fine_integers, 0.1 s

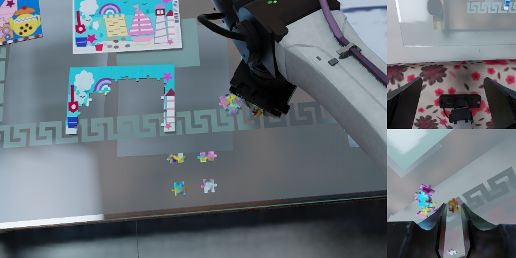R 421 -118 15, 20 -15 -97, -58 -81 1, 21. L 277 340 294, 50 -1 -87, -1 -100 1, 87. Camera 155 -28 704, 32 1 -95, -7 -100 -3
42122,-11772,1549,28892,-9264,3734,2078,27663,34016,29358,30274,-52,8048,8696

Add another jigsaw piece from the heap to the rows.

41980,-11791,1374,28880,-9257,3701,404,27649,34009,29369,30271,-58,8049,8700
